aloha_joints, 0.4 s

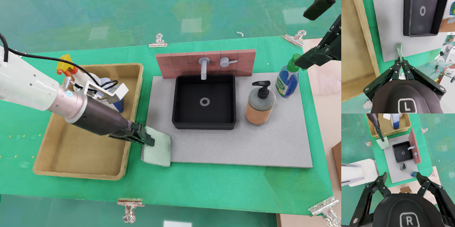R joints 135 -51 -100 70 -59 -80 43, 435 -124 377, 11 42 -90, 97 -24 1, 96. L joints -83 43 83 -59 70 60 -88, 352 198 88, 1 -45 -89, 1 -89 45, 5. Camera 142 -2 700, 43 22 -88, 11 -98 -19
[-1.442, 0.746, 1.444, -1.037, 1.218, 1.053, -1.538, 0.06, 2.359, -0.888, -1.738, 1.217, -1.037, -1.400, 0.754, 0.99]

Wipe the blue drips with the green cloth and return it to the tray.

[-1.455, 0.712, 1.421, -0.923, 1.182, 1.140, -1.418, 0.00, 2.359, -0.888, -1.738, 1.217, -1.037, -1.400, 0.754, 1.00]
